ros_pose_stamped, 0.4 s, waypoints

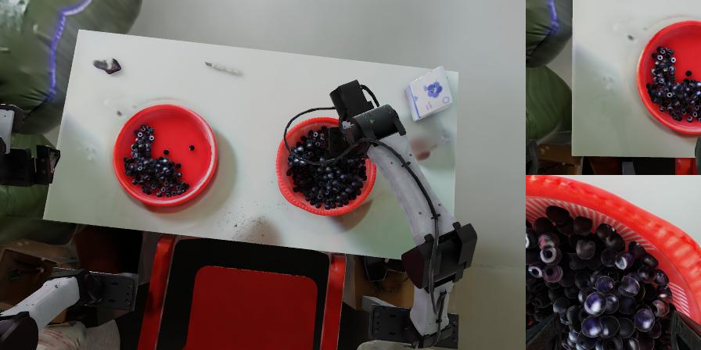R 393 -175 109, 8 1 -100, 14 -99 0, 70. L 267 438 307, 47 2 -88, 3 -100 -1, 98. Camera 143 -10 1060, 17 2 -98, 11 -99 0
right_pose: {position: {x: 0.3927, y: -0.1755, z: 0.1088}, orientation: {x: -0.997, y: -0.070, z: -0.040, w: 0.004}}
right_gripper: {position: 0.0705}
left_pose: {position: {x: 0.2673, y: 0.4380, z: 0.3072}, orientation: {x: -0.971, y: -0.013, z: -0.240, w: 0.006}}
left_gripper: {position: 0.0982}

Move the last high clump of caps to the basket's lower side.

right_pose: {position: {x: 0.3879, y: -0.1784, z: 0.0865}, orientation: {x: -0.997, y: -0.071, z: -0.033, w: 0.001}}
right_gripper: {position: 0.0713}
left_pose: {position: {x: 0.2674, y: 0.4380, z: 0.3073}, orientation: {x: -0.971, y: -0.013, z: -0.241, w: 0.006}}
